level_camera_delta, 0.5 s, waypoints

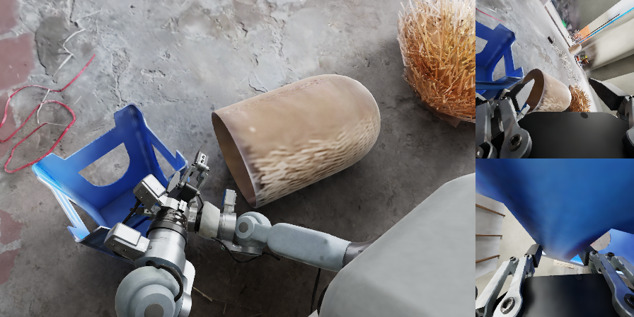R -249 934 319, -98 -15 11, -13 98 18, 60. L -93 709 353, 13 31 94, 57 -80 18, 101. Camera 1201, 0 90 45, 100 0 0

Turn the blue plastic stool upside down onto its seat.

R484501493508500508460 L500500500500500500500
